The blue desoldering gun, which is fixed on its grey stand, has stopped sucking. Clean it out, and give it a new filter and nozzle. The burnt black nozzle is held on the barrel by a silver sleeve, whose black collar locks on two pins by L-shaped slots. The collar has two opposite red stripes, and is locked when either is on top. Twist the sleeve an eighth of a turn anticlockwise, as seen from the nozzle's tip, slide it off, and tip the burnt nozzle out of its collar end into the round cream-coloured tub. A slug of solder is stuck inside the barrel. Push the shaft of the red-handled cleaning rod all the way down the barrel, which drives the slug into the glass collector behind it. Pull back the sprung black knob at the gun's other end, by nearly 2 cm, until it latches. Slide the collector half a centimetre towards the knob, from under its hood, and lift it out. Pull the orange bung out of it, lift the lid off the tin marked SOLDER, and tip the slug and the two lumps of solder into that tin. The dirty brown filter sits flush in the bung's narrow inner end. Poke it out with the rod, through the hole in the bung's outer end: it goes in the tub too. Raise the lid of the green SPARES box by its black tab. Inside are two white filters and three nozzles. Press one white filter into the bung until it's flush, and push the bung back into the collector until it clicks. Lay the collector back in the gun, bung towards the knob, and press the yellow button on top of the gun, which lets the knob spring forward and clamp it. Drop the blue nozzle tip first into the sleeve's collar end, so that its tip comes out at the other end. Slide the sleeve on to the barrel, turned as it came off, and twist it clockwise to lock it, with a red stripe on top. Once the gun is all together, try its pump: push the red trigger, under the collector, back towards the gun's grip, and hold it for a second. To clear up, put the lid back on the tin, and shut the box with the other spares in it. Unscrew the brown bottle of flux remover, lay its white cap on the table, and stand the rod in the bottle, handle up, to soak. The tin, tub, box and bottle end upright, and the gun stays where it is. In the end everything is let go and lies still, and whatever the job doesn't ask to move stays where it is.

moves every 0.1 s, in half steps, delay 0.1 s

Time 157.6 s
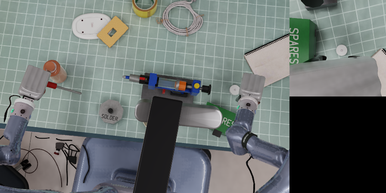C579 R589823316484598508534499594052e601730248 L414802321512598516534481592018e381717237

L508420537518522536490
L504426536518520536490
L504424536518522538490
L506418538518524540490
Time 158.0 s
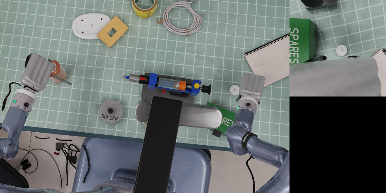C579 R589823316484598508534499594052e601730248 L415786328487595529553482583018e384706240

L506418538521524546490
L506420538521526548490
L507448523520524540490
L500472514520522538490
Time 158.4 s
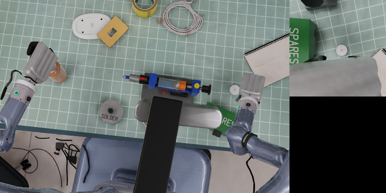C579 R589823316484598508534499594052e601730248 L416771335465581547572491569018e387697242

L498494504515518529490
L498500502515514523490
L498502500507508511490
hold
